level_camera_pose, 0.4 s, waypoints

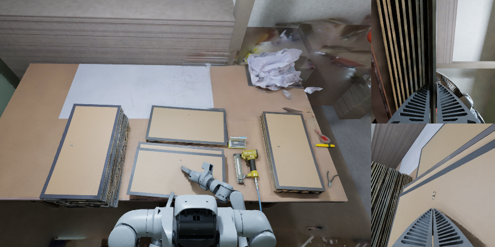R 16 1259 460, -62 54 56, 66 75 0, 0. L -44 1279 298, 28 0 96, 0 -100 0, 12. Camera 1379, 2 85 53, 100 -3 0
R504815365438554556566575500000 L489820325528500596500400500012

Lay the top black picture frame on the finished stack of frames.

R512800367439555558573567513000 L489820325528500596500400500000
